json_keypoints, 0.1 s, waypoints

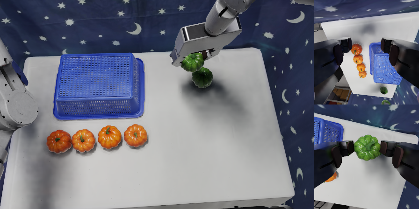R 598 -133 178, 30 5 -95, 15 -99 0, 75. L 480 439 196, -13 -5 -99, 98 -14 -12, 101. Camera 66 21 1018, 40 -3 -92, -7 -100 0
{"right": {"points": [561.1, -139.1, 291.7, 590.7, -86.2, 177.6, 604.6, -180.7, 177.4]}, "left": {"points": [496.2, 444.7, 314.6, 539.8, 430.8, 188.3, 421.1, 447.3, 203.3]}}

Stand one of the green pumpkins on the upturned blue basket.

{"right": {"points": [544.1, 24.5, 288.4, 542.1, 92.6, 178.9, 603.7, 21.1, 174.1]}, "left": {"points": [495.8, 444.0, 313.3, 539.4, 430.0, 187.0, 420.5, 445.9, 202.1]}}
